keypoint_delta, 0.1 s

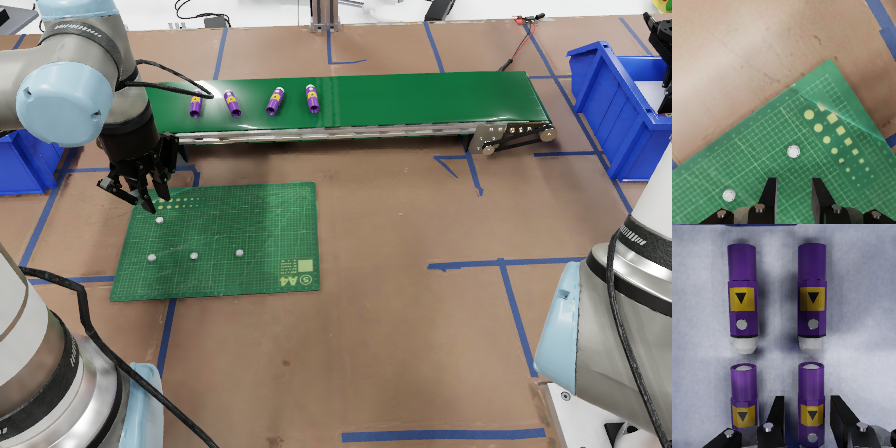R 612 589 756, 0 100 0, -2 0 100, 33. L -280 568 530, 0 100 0, 53 0 85, 26. Camera 631, 0 76 65, 100 1 0

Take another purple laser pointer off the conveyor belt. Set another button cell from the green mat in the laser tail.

R500498501501500505501500496 L500500500498500496503500504
